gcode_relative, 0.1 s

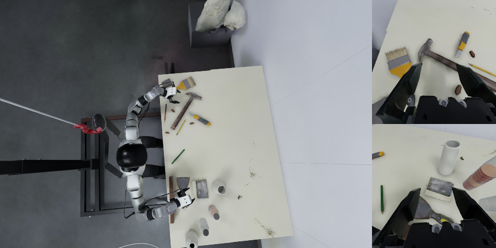R 304 -246 149, 77 27 -57, 32 -95 0, 60. L 295 377 101, 81 -14 -56, -16 -99 2, 68. Camera 283 -45 1360, 3 18 -98, 99 -11 1

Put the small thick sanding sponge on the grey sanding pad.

T1 G91 G1 X0.3 Y-0.1 Z-0.4 A0.0 B0.0 C0.0 S59.4
T2 G91 G1 X-6.3 Y12.3 Z-3.1 A0.8 B1.5 C2.7 S66.6
